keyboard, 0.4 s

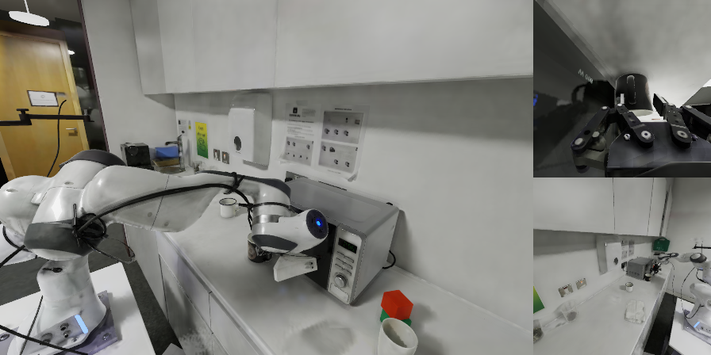R 19 489 658, -32 70 64, -90 -2 -43, 53. Camera 571, 1 31 95, 100 -3 0

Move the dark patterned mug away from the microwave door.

> a9 f13 w18 x1
